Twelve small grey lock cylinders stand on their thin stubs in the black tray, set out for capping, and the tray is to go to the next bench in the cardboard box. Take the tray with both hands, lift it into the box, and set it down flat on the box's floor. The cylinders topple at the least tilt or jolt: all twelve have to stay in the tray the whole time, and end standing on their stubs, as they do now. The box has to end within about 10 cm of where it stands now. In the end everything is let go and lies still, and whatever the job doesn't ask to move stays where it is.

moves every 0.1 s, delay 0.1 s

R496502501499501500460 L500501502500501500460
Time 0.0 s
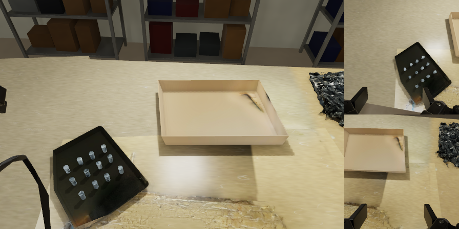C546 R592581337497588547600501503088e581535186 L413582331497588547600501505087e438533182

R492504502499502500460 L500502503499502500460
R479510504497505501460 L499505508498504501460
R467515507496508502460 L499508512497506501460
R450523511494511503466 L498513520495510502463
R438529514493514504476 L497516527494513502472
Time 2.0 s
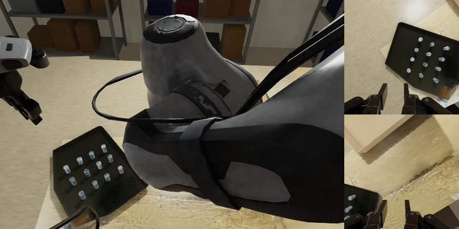C546 R497630334507599515577505436031e564510246 L411623363505599512581503442030e425507248

R406541479489515509500 L494553545492517503500
R407539477488513510500 L494553543492517503500
R411541474487512509500 L494552542493516503500
R426539475489510506500 L494545537494514502500
R439534477492508502500 L496539534495512502500
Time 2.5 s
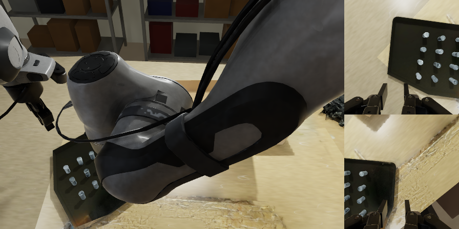C546 R465644325498600505566505425031e563516282 L409643375502600500568499427030e430513274

R457524485495506500500 L498528527497509501500
R469515492497504499500 L500519522498507500500
R483506500499503498500 L501510516499504500500
R492502504 L501503512
R497500506 L501500509
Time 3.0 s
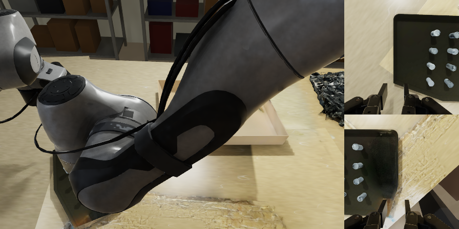C546 R455650321497600501563503422031e558523292 L409650380500600498564498423030e431517284

R499499505 L501498507
R500499504 L502498506
R500499503 L502499505
R500499503 L502499505
R500499503 L502499504
R500499503 L502499504
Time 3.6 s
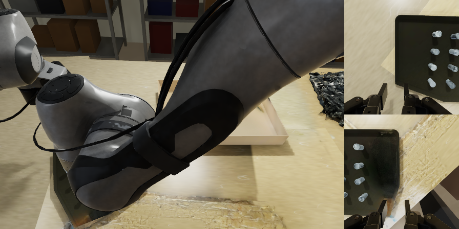C546 R456649321497600501562503422031e557523293 L409649380500600498564498423030e432518284

R500500503 L502499504
R499500502 L502499504
L502499504
L502500504
L502500503
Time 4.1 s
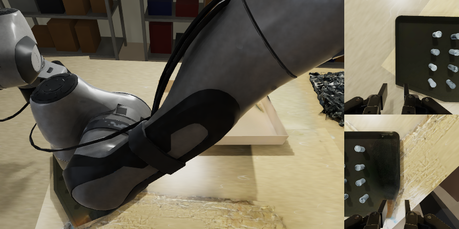C546 R455649322499600502562502422031e557524293 L409649381500600498563498422030e432518285

hold
hold
hold
hold
R502505502 L502505501
R504510504 L504510503
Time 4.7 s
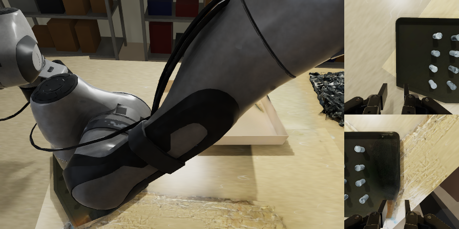C546 R456650322499600502562502422031e556525294 L409650382501600498563498422030e432519286

R507521507 L507521506
R509530509 L509531509
R509540509 L509541512
R507546508499499503500 L508548514
R504546503499499504500 L505547513
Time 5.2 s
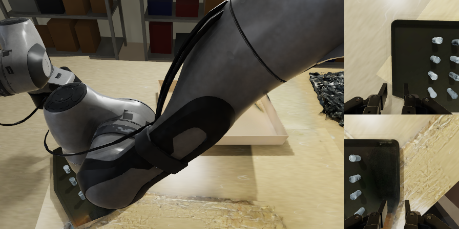C546 R460661327502600502562501422031e554528298 L414661383502600496563495422030e433523292

R501543499499499504500 L501544511
R498534497499500504500 L498535509
R495527496500500504500 L497528508
R494517497500500504500 L497519507503500501500
R493512498500500504500 L497514507503500501500
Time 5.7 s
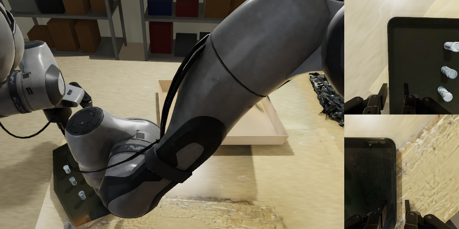C546 R462674326502600502563500422031e551534302 L414673384502600495563495422030e433529299

R493507499500500504500 L498509507503500501500
R493505500500500504500 L498506506503500501500
R493502500500500504500 L498503506503500501500
R493500499500500504500 L498502505503500501500
R493499499500500504500 L498501505503500501500
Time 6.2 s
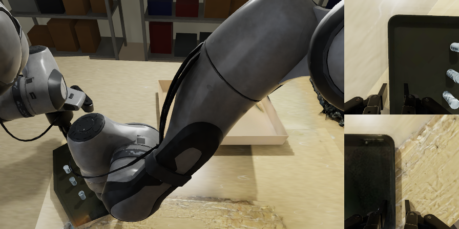C546 R462676326502600502563500422031e550535303 L414676384502600495563495422030e433531301

R494499499500500504500 L498500504503500501500
R494499499500500503500 L498500504503500501500
R494499499500500503500 L498500504503500501500
R494499499500500503500 L498500504503500501500
R495499499500500503500 L498500504503500501500
R496499499500500503500 L499501502
R496500499500500503500
R496500499500500503500
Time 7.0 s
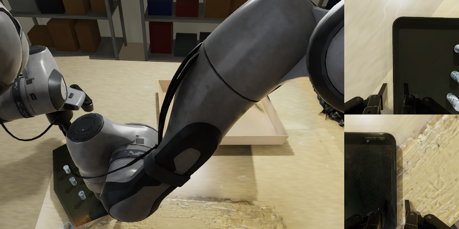C546 R461676326501600502563501422031e550535303 L414676386501600498563497422030e433531301

R496500499500500503500 L500500498
R497499499500500503500 L500500498
R497499499 L500500497
R498500499 L500500497
L501500497
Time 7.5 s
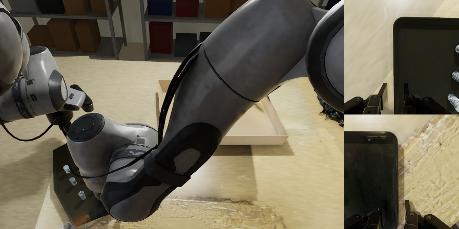C546 R460676327500600502563502422031e550535303 L414676386501600498563497422030e433531302

L501500497
R499500498 L501499497
R499499498 L500499497
R500500498 L500499497
R501500498 L500499497
R502500498 L500499497
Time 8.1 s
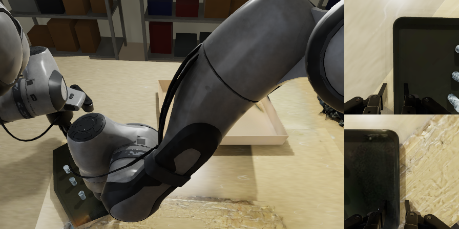C546 R460676327499600502563502422031e550536303 L414676386501600498563497422030e433531302

R502500498 L500499497
R502500498 L501499498
R502500498 L501499498
R502500498 L501498499
R502499499 L501498499
R502499500 L501498499
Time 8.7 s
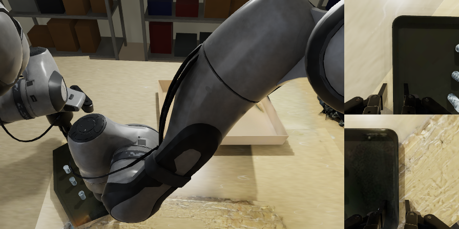C546 R460676326499600502563502422031e550536303 L414676385501600498563498422030e433531302

R502498500 L501498499
R502498499 L501498498
R503498498 L501498497
R503498499 L501498497
R503497500 L501498498
R503497501 L501497498
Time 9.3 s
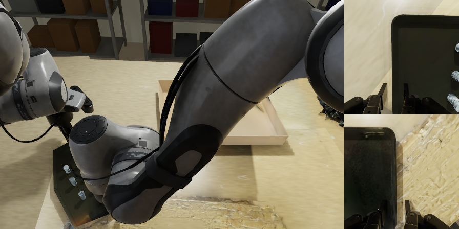C546 R460677325499600501563502422031e550536303 L414677385501600498563498422030e433531302

R503497501 L501497499
R502497501 L501497499
R502497501 L501497499
R502496501 L501497499
R502496501 L501497499
R502496501 L501497499
R502496501 L501497499
R502496501 L500498498
R502496501
R502496501
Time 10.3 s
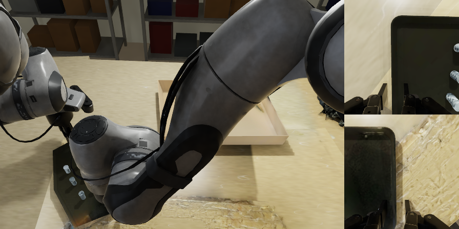C546 R460677325498600501563502422031e550535303 L414676385501600498563498422030e433531301

R502497501
R503497500
R502498500
R502499500
hold
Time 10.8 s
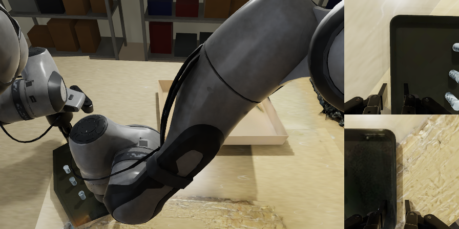C546 R460676326499600502563503422031e550535302 L414676385501600498563497422030e433530301

hold
hold
R501500500500500500468 L500500500500501500469
R501500501500500500468 L500500500500501500469
R500499501500500500472 L501500499499500500472
R499499502500500500482 L501501499499500500481
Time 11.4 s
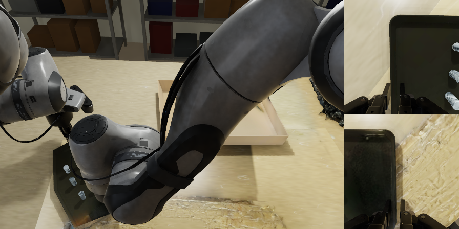C546 R461676326499600502563503422007e550535302 L414676385501600498563498422009e433530301

R496498505500501501492 L505502495498500499490
R494497508501501502493 L508503491497500499492
R493496510501501502493 L509503490497501498492
R491495512501501503493 L511504487496501498492
R489494514502501503493 L513504485496501498492
R488493517502501503493 L515505483495501498492
R486492519502501504493 L517506480495501497492
R485492520502501504493 L517506479494501497492
R485492520502501504493 L517506479494501497492
R485492520502501504493 L517506479494501497492
R485492520502501504493 L517506479494501497492
R485492520502501504493 L517506479494501497492
R485492520502501504493 L517506479494501497492
R485492520502501504493 L517506479494501497492
R485492520502501504493 L517506479494501497492
R485492520502501504493 L517506479494501497492
R487490520503501504493 L517504479495501497492
R489487519503501504493 L516502479495501498492
R489485519502501503493 L517499476494501497492
R489483519502501503493 L518496473494500497492
R490480520502501503493 L518493471493500498492
R490477521502501503493 L518491469492500498493
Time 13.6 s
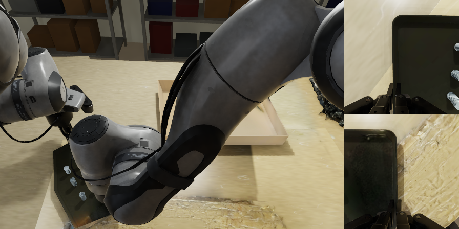C546 R461675325499600502563503422007e550534302 L414675384502600498563498422007e433530300

R490475522502501503493 L518489469492500499492
R490474523502501503493 L518488469492500499492
R490472523502500503493 L518486469492500499492
R490470524502500503493 L518484469492499499492
R491467525502500503493 L518482470492499499492
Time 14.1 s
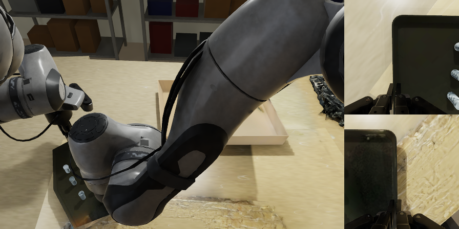C546 R461672325498600503562503422007e551532300 L415672384502600499562498422007e433528298

R492465525502500503493 L518481471491499499492
R493464526502499503493 L519480473491499499492
R494464526502499503493 L520480475491499499492
R495464527502499503493 L520480477491499499492
R495465527502499503493 L520481480491499499492
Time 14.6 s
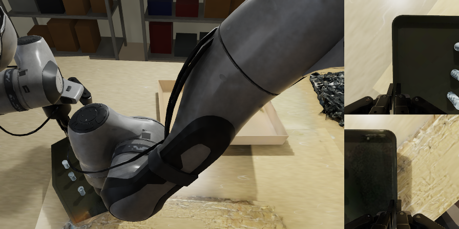C546 R463666325498600503563503422007e554528297 L416666385502600499562498422007e433525295

R494467527502499503493 L520483480491499499493
R494469527502499503493 L519485480491499500492
R493472525501499503493 L519488478491499500493
R492474525501499503493 L518490478491498500493
R491477524501499503493 L517493477491499500493
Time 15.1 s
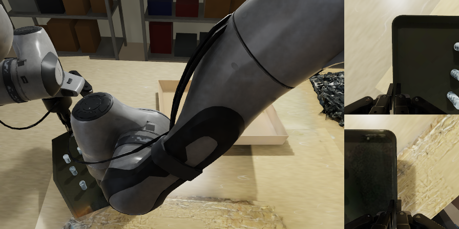C546 R465662327498600502563503422007e556525295 L417661386502600499563498422007e433524293

R490479523502499503493 L516495477492499500493
R489480522502500503493 L515496476492499500493
R488481522502500503493 L515497476492499500493
R488481522502500503493 L514497476492499500493
R488481522502500503493 L514497476492499500493
R488481522502500503493 L514497476492499500493
R488481522502500503493 L514497476492499500493
R488480522502500503493 L514497475491499500493
R488479522502500503493 L515496475491499500493
R489477523502499503493 L515494476491499500493
R490474524502499503493 L516492476491498500493
R492470526502498503493 L518489477491498500493
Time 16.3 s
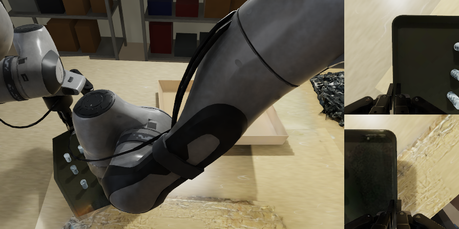C546 R465661327498600502563503423007e558524294 L418660386502600499563498422007e434523293

R495468527502498503493 L519487478491497500493
R499465530502497503493 L522485480491496500493
R502464532502496503493 L524483481491496500493
R506463535503495503493 L528482483491495500493
R508463537503494503493 L530482485491494500493
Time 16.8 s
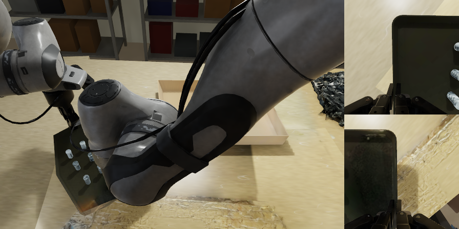C546 R469656330498600502566503425007e561522292 L420656387502600498565498424007e434522292

R511464540503493504493 L534486489491493500493
R513465542503492506493 L536490492491492500493
R517468545503491506493 L542493494491491500493
R519470547504490506493 L547495496492490499493
R523475551504489506493 L551498498492489498493
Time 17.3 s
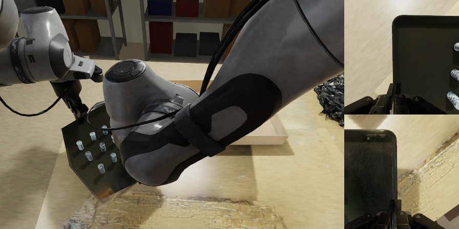C546 R481652338499600502572502430007e567518288 L428652391502600498572497430007e436522291

R524478554504489506493 L554501499492488498493
R525480556504488507493 L556502500492488498493
R525480556504488507493 L557502500492488498493
R521480558503488508493 L558502501492488498493
R518480560502488508493 L559501501492488498493
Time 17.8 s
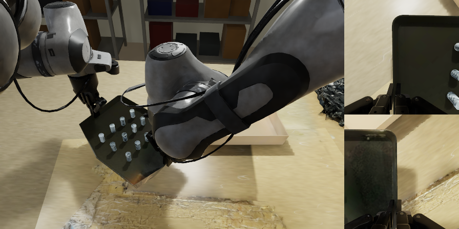C546 R502651352499600501582501442007e574516287 L441652397503600499581497442007e441525294

R515483559502488508493 L560500502493488498493
R514485559501488509493 L561500503493488498493
R514486560501488508493 L562500503493488498493
R514487561501488508493 L563500503493488498493
R515488562501487507493 L564500504494488498493
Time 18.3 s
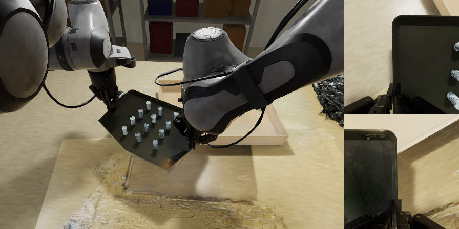C546 R519651365499600501588501453007e580516288 L452651401503600499588497453007e445528297

R516489563502487507493 L565500504494488498493
R515490563502487507493 L566500505494488498493
R515490563502487507493 L567500505494488498493
R515491562501487506493 L568500506494488498493
R515492562501487506493 L568500506495488497493
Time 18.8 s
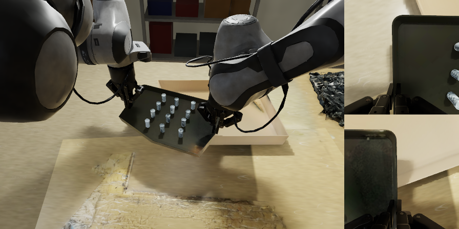C546 R537651380499600501594502466007e586519292 L466651406503600499594497466007e450533300

R514492562501487506493 L569500507495488497493
R514493562501487506493 L569500507495488497493
R514494561501487506493 L570499508496489498493
R514495561501487506493 L571499508496489498493
R512496558500487506493 L570499508496489497493
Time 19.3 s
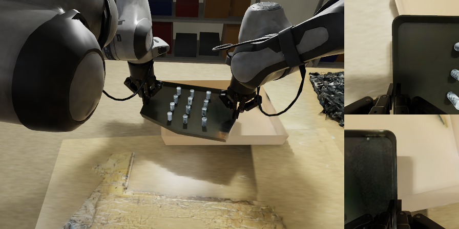C546 R557651396499600501598501480007e594524298 L483651411504600500598496480007e456539303

R511496556500488506493 L569500508496489497493
R507496553500489506493 L566499507496490497493
R505497551500489506493 L565499507497491497493
R502497547500490506493 L562499506497492497493
R500498543500491506493 L560498505497492497493
